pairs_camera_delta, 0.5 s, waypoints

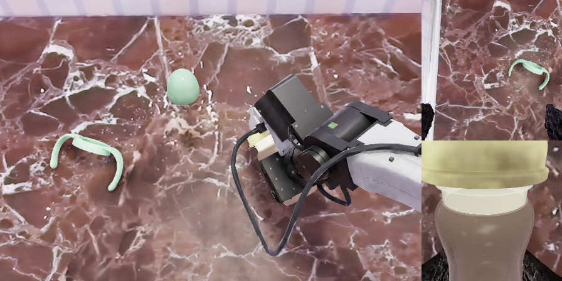R 124 51 746, -6 19 98, 88 -44 14, 59. L -342 -50 533, 2 -5 100, 100 -2 -2, 94. Camera 761, -2 -43 -90

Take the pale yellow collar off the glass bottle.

R: position x=-106 y=-1 z=-18 rotation rx=+39.1 ry=-10.4 rz=+12.5 grip=-11 | L: position x=+102 y=+23 z=+26 rotation rx=-7.9 ry=+3.5 rz=+10.5
